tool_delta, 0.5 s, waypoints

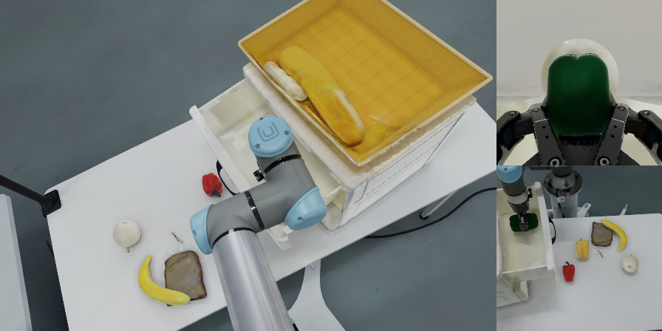R -34 854 305, 6 100 3, -55 0 84, 66. Camera 1053, -14 91 40, 99 15 0

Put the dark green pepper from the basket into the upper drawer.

R501499499500500500515
